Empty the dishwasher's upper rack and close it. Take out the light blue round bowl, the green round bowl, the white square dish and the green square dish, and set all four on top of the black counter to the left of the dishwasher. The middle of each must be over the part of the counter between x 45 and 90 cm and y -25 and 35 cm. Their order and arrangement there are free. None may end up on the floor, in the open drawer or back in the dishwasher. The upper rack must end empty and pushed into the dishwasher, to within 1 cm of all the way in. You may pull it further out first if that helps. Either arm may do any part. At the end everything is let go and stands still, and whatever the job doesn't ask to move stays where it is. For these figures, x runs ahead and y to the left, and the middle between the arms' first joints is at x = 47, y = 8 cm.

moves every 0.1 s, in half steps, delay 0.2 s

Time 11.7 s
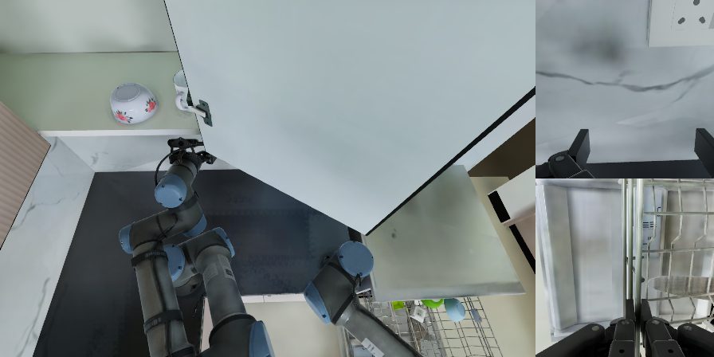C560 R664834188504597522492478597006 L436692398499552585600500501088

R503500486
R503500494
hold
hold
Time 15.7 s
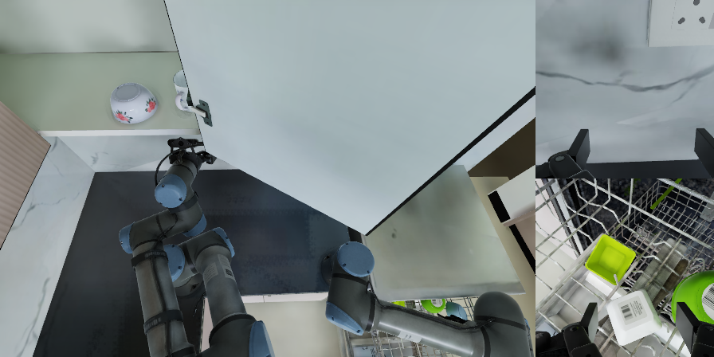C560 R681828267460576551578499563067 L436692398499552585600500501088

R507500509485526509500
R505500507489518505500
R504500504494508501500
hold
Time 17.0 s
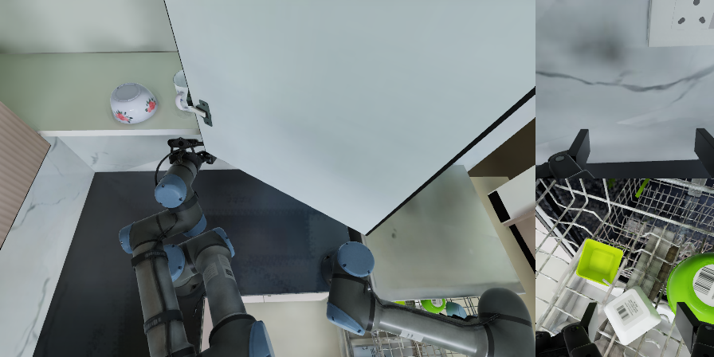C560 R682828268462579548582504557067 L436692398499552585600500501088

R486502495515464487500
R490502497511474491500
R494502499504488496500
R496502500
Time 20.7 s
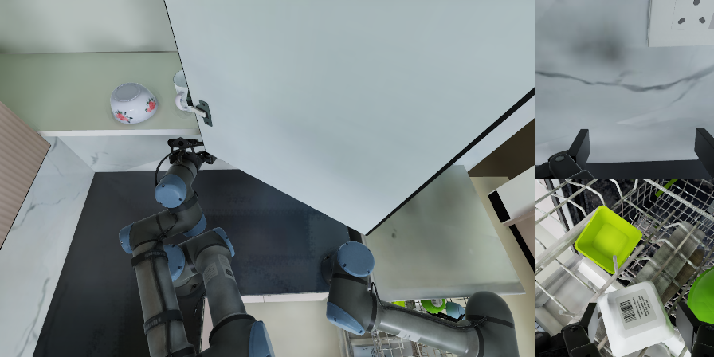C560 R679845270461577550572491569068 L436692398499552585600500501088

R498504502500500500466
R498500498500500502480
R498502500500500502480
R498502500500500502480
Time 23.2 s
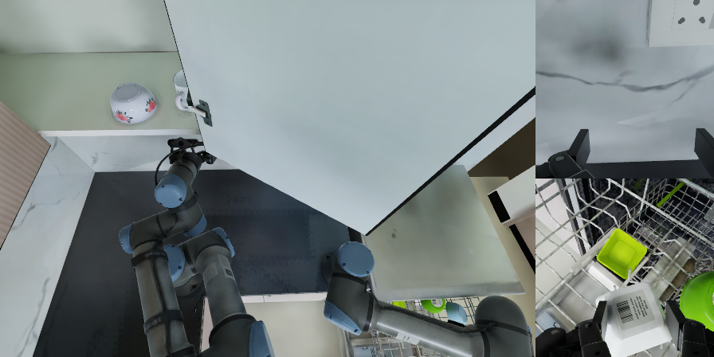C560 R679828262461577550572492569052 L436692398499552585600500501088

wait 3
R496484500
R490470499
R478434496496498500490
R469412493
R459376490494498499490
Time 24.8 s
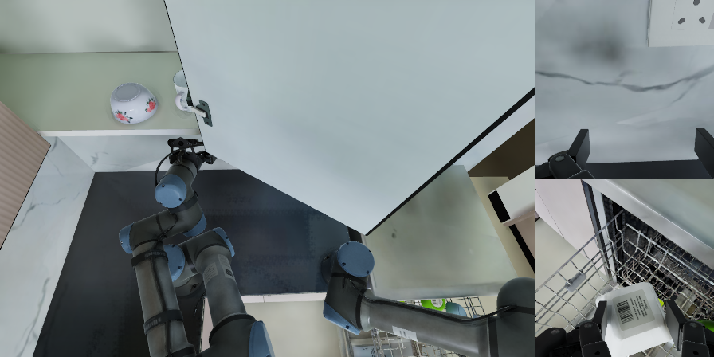C560 R657772263458581542570500571052 L436692398499552585600500501088

R424404583490498499490
R422424605490498499490
R425438613490498499490
R424458627490498497490
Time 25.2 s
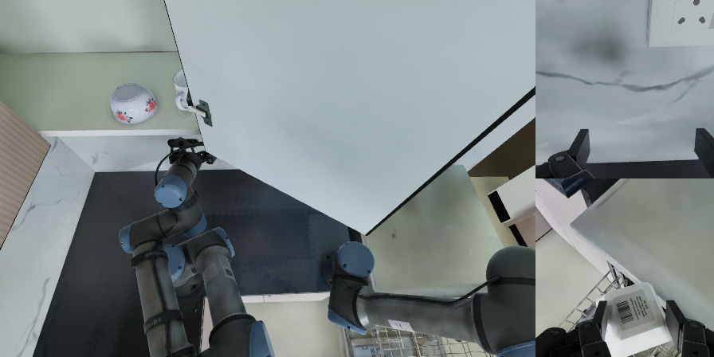C560 R643753277457583536570504572052 L436692398499552585600500501088

R425470630490498497490
R425484636492498497490
R425492636492498497490
R423500637494496497490
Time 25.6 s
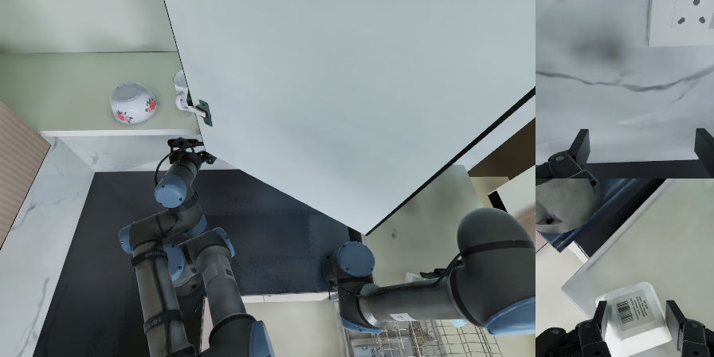C560 R631747298458585531569508572052 L436692398499552585600500501088

R423504637496494500490
R421510637500494502490
R419512635502494502490
R415514633504494502490
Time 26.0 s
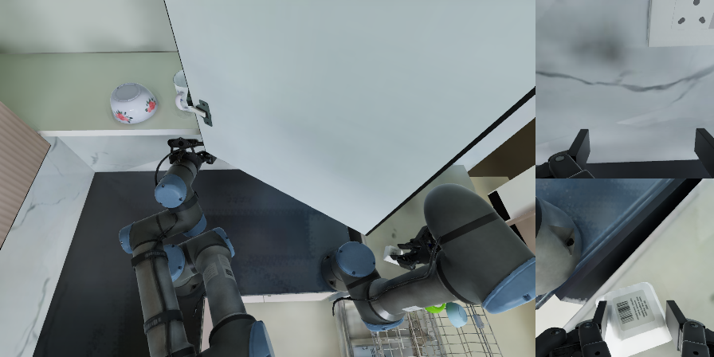C560 R615747326458587527567510574052 L436692398499552585600500501088

R413516630506494503490
R409520630508494505490
R410522628509496507490
R406524628511496509490
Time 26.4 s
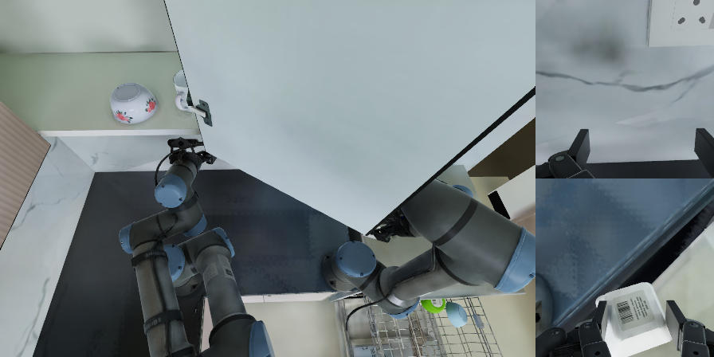C560 R599750350455585528564508577052 L436692398499552585600500501088

R404524625515498509490
R402526623517500512490
R402528621519502512490
R412532606519502514490
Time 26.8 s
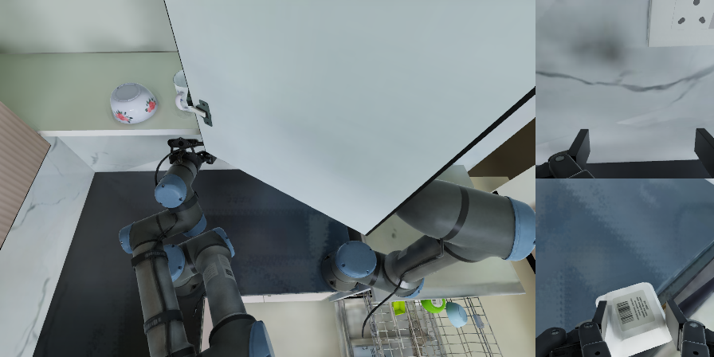C560 R582754374450580535562505578052 L436692398499552585600500501088

R421536593517502512490
R446534563511502509490
R462532543507502507490
R484524519
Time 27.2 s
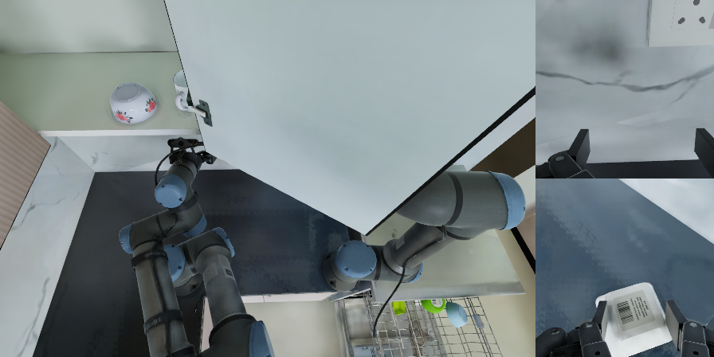C560 R567760392445571544563501578052 L436692398499552585600500501088

R493518507
R498508500
R498504500
R498502500
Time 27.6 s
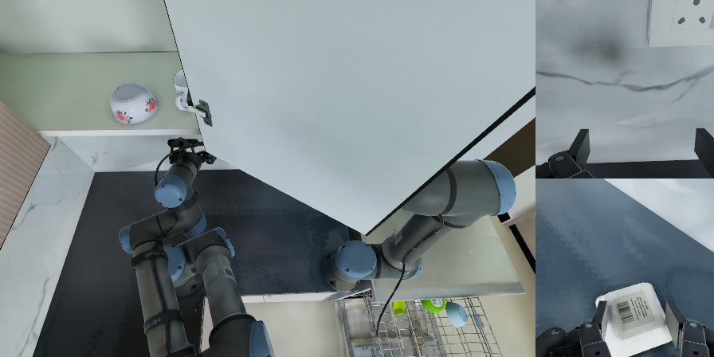C560 R565763394444570545564501577052 L436692398499552585600500501088

hold
hold
R500502500500500500520
R500502500500500500520
R500502500500500500520
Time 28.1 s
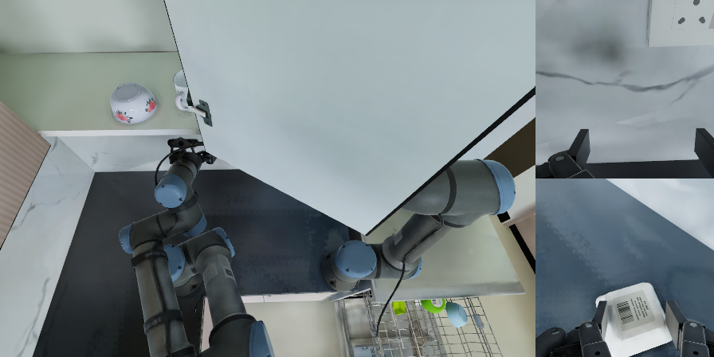C560 R565764394444570545564501577052 L436692398499552585600500501088

R500502500500500500513
hold
hold
hold
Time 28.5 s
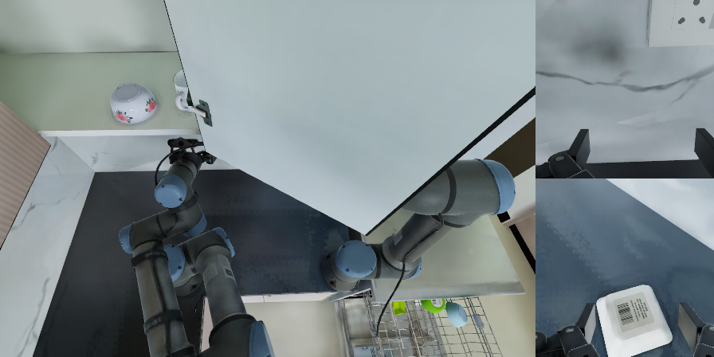C560 R565764394444570545564501577072 L436692398499552585600500501088

hold
R502488498
R506478497
R518462484498498498500
R527456470496498496500
R548458442491496491500
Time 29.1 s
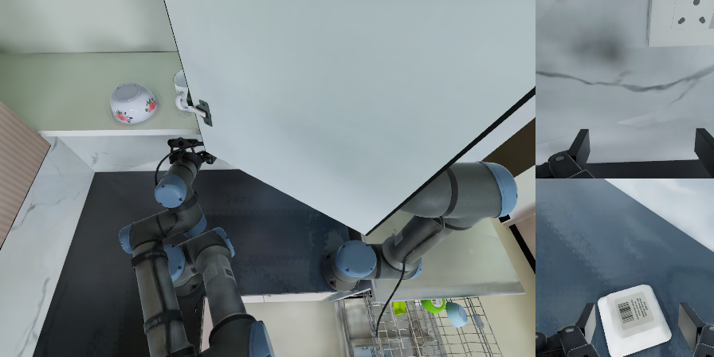C560 R566761393445570545563501577072 L436692398499552585600500501088

R564468422489494489500
R580488395485492485500
R588500382486492483500
R590508372486494481490
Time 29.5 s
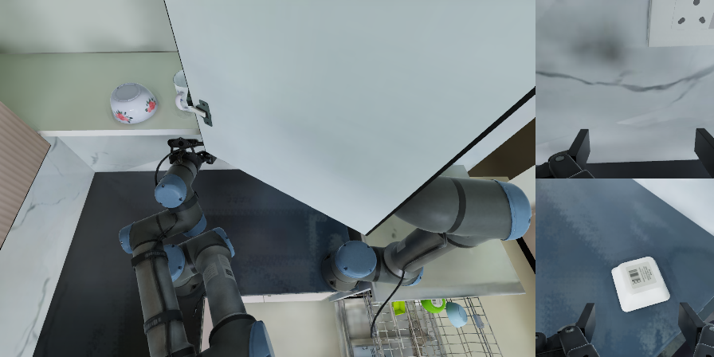C560 R575755381448576539561502579072 L436692398499552585600500501088

R591506370488494483490
R587506368492496483484
R585504365496498482493
R581502363498500480487
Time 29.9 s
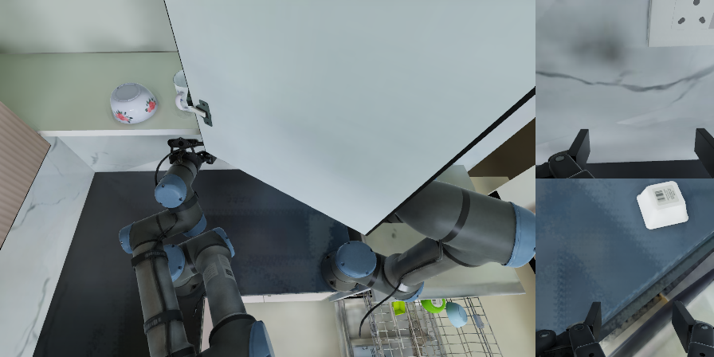C560 R594756355456585529558502582062 L436692398499552585600500501088

R581500363500502478492
R577502361502502476486
R575504360502504476492
R572504358502504474485
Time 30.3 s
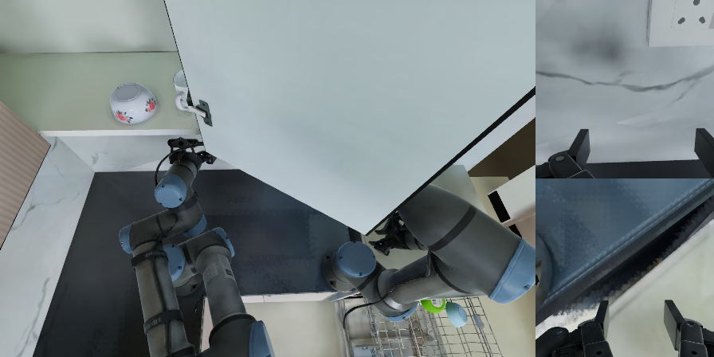C560 R609757330469590529558494581048 L436692398499552585600500501088

R572506358502506474492
R568512358505504472493
R566518358506504474500
R564530359509500473500
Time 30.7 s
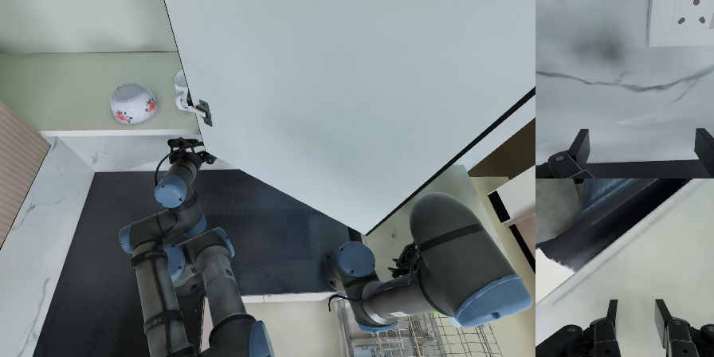C560 R620758307483593532559484579033 L436692398499552585600500501088

R563542363511498473500
R562564377513492473500
R563580387517488473500
R560604415518482476500
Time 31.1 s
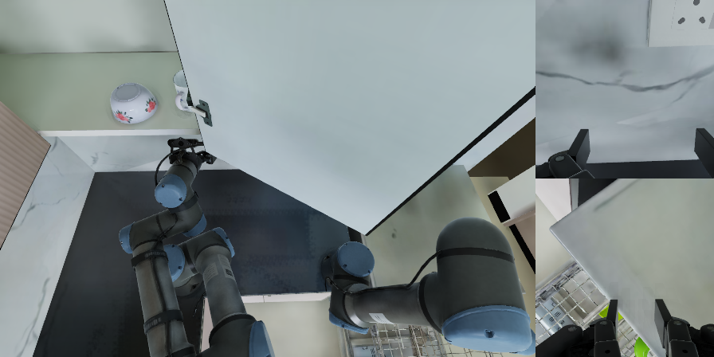C560 R633766279501593538553468578033 L436692398499552585600500501088

R558618435520480476500
R553634469520476478500
R549640487522474480500
R543646514520470484500
